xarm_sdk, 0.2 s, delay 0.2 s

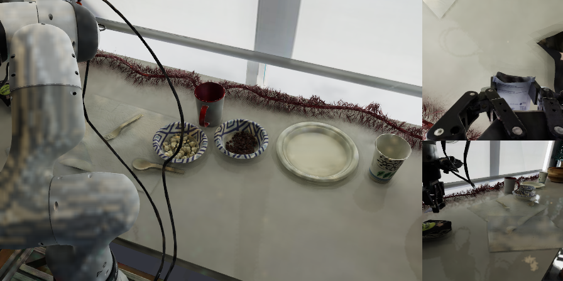R 541 507 56, 0 -3 -100, -75 66 -2, 46. Camera -268 -374 912, 63 25 -73, 37 -93 0
arm.set_servo_cartesian([540.5, 507.1, 55.9, -179.1, -1.2, -131.6])
arm.set_gripper_position(444)

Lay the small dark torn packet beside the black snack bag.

arm.set_servo_cartesian([550.1, 514.1, 16.5, -179.6, 0.1, -129.7])
arm.set_gripper_position(56)
